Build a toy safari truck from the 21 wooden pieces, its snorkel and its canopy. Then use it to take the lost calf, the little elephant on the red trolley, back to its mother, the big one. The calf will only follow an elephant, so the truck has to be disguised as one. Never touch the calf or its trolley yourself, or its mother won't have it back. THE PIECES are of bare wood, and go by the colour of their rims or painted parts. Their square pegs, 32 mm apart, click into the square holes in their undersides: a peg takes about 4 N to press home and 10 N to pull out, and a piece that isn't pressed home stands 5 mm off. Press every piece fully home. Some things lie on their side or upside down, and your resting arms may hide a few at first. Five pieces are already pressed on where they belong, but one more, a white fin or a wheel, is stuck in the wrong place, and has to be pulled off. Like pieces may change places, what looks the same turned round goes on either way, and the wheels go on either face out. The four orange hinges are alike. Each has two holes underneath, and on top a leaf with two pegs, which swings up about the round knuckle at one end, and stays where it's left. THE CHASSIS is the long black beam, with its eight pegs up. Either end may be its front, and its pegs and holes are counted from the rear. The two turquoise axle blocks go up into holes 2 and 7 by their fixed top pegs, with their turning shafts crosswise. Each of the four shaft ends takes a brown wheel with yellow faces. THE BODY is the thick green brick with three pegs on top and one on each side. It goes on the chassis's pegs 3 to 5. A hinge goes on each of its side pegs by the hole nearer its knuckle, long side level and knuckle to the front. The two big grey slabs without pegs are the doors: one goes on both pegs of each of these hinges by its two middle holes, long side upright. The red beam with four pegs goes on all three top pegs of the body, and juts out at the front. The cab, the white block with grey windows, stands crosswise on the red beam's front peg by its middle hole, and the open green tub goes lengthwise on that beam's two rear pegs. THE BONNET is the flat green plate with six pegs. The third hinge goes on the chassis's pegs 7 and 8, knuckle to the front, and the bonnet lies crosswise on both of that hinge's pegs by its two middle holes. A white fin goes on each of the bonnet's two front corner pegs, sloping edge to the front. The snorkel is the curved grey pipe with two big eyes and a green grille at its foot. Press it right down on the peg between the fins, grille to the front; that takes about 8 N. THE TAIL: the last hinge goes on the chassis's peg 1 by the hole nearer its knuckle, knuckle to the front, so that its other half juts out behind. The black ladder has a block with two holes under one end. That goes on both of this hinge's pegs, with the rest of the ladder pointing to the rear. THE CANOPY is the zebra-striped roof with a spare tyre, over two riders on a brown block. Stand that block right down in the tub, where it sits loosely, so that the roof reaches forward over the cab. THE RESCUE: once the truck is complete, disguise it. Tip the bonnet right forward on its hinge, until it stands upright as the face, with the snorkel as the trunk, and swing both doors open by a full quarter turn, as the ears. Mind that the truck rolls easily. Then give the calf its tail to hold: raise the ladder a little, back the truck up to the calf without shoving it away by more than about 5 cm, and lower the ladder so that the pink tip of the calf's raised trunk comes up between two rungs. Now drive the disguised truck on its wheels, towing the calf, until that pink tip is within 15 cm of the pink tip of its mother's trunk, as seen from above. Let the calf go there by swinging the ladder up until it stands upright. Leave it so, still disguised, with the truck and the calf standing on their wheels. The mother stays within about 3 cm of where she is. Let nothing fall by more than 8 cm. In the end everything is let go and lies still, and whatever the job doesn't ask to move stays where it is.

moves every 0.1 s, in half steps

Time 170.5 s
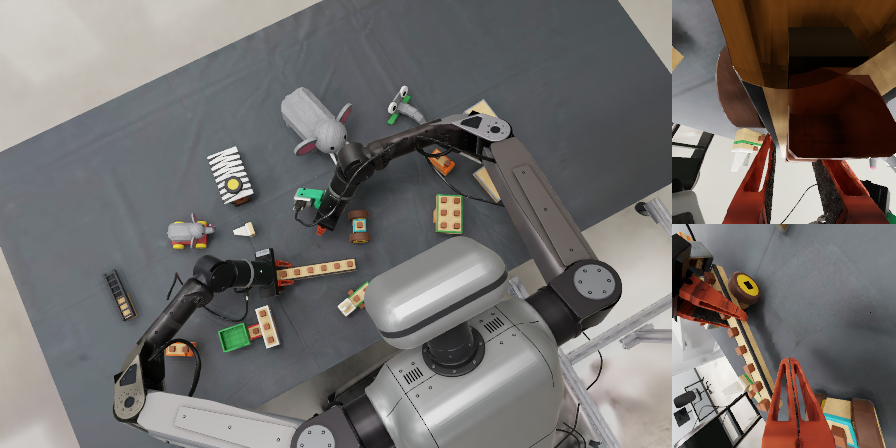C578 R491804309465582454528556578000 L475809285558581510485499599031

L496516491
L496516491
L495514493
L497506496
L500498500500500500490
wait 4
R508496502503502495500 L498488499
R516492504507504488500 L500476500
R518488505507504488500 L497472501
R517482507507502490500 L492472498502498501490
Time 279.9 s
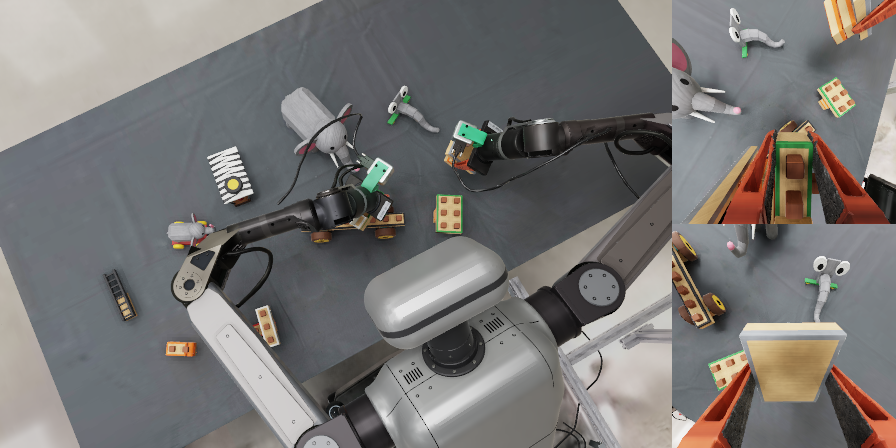C578 R573779351459588524541494591063 L525777327543583536579485441031

R485482481504494509490 L497494510497490496490
R485480478506492510490 L494494511495490497490
R485480478506492510490 L494494511495488497490
R483482477504492509490 L494492511495488497490
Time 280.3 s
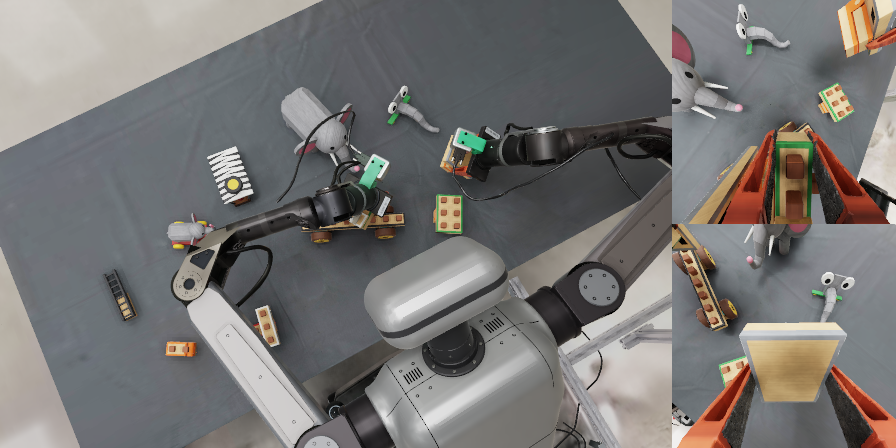C578 R570776347453585524536494593063 L525777328542583536583481448031

R483482477504492509490 L498494508495490497490
R487484482505494507490 L495496509496490498490
R487484482505494507490 L495496509497490496490
R484484480502494508490 L495496509496490495490
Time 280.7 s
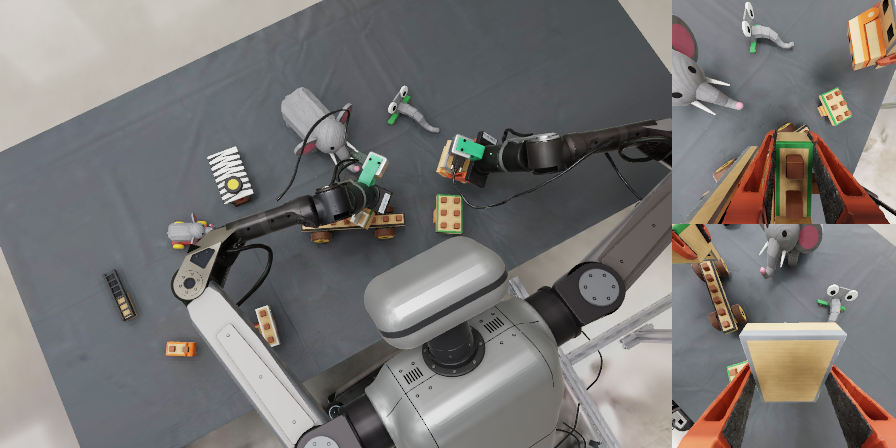C578 R567774343448582524531493595063 L524776329542583537585477453031

R481484476502492508490 L494494511495488497490
R481482476504492509490 L494494511495488497490
R480482473503490511490 L495494509495488497490
R482484474503490511490 L495496509493488496490
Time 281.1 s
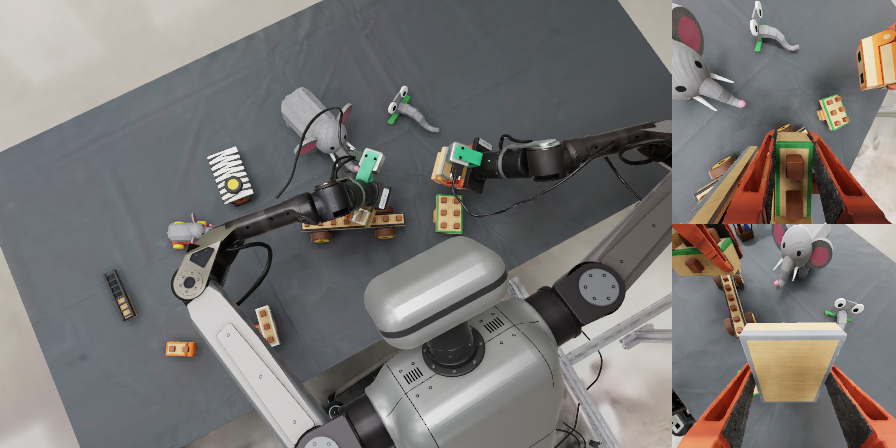C578 R564771339442579522527493596063 L524776330542583537588474460031

R487488482503494506490 L495494509495492497490
R488488480502494505490 L495494509496490498490
R483488477502492508490 L496494507496488495490
R479486475502490510490 L496496507496490495490
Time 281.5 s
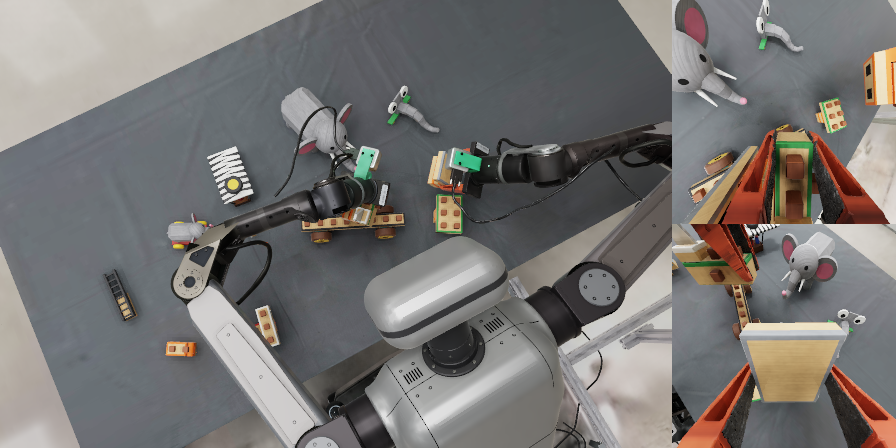C578 R561769336437575521523492597063 L523775331541584536590470467031

R480488473500490509490 L495494509496488495490
R481488472501490507490 L495494509495488497490
R479488471502490508490 L495494509495488497490
R485490478501492507490 L496496507495492497490
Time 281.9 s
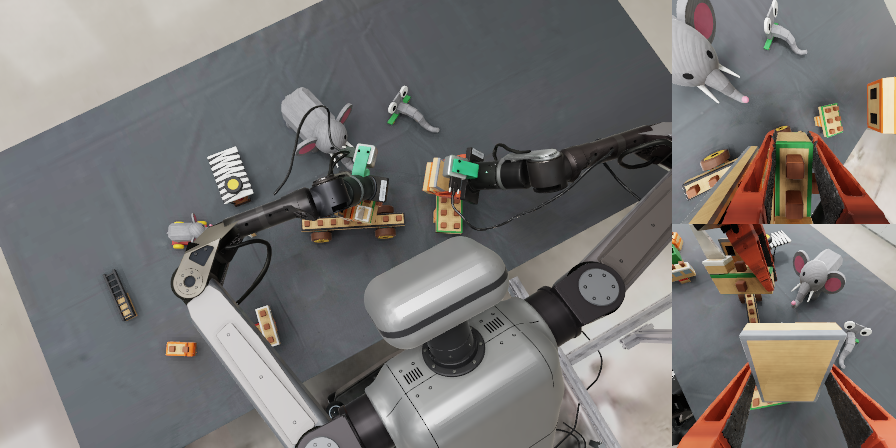C578 R558767332432571518518492598063 L523775332541584537591467474031

R485490478501492507490 L497496505495492497490
R481490476500490509490 L496494507496488495490
R477490472500488509490 L496494507496488495490
R478490473498490508490 L496496507494488494490
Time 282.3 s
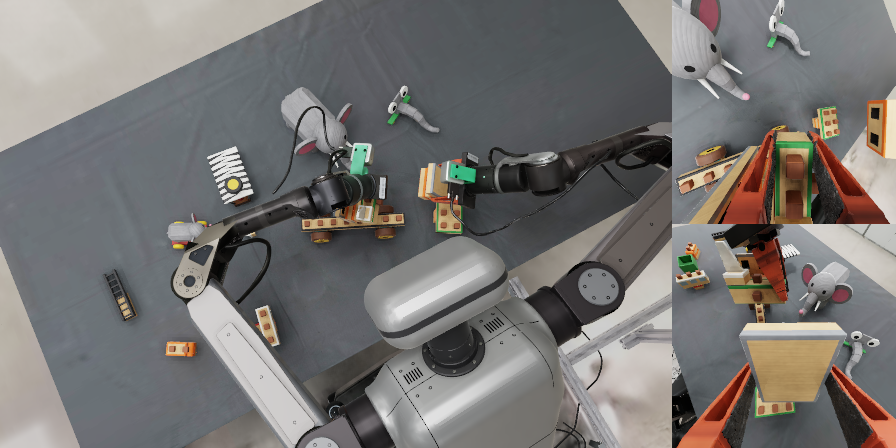C578 R554765329428568514513493599063 L522774332541584536591464481031

R477488472498488508490 L495494509494486494490
R480490473500490509490 L497494510495488497490
R481492476500492509490 L499494506495490497490
R481494476498492508490 L500496504495492497490
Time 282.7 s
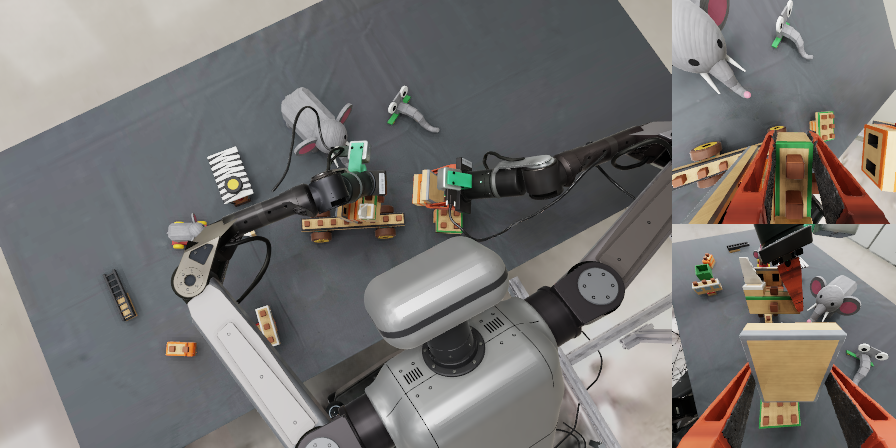C578 R550764325423563510507493600063 L522774333541584536591460490031

R480496478496492507490 L498498504495492497490
R481496481497494505490 L495498504495492497490
R483496482497494505490 L498498504496492495490
R485494485497494505490 L497496505497492496490
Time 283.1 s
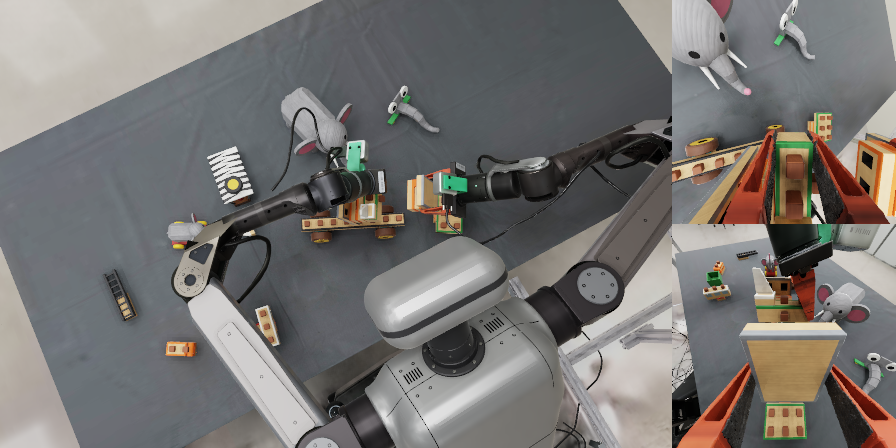C578 R547763322421561506503495600063 L522774333541584535591458495031

R489496487498496504490 L497496505498494499490
R489498492498498504490 L498496504
R488500493 L495498504
R488502493498498504490 L498498504
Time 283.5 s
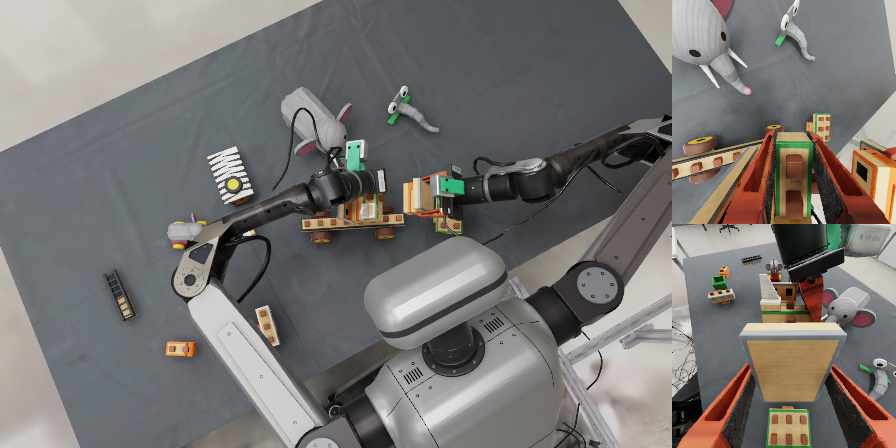C578 R545763320419559504501496600063 L522774333541584535590457497031

R489502492 L498498504
R489502494 L498498504
R491500495498500504490 L496498503
R490500497 L496498503
